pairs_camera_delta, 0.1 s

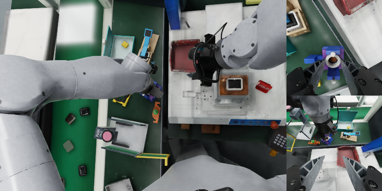R 141 -89 678, -39 6 92, 11 -99 11, 48. L 21 -22 853, 21 13 97, 79 56 -25, 39. Camera 829, -21 -13 -97

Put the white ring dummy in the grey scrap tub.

R: rotation rx=+0.0 ry=+0.0 rz=+0.0 grip=+1 | L: position x=+1 y=+2 z=-1 rotation rx=-0.4 ry=+0.3 rz=+0.1 grip=-39
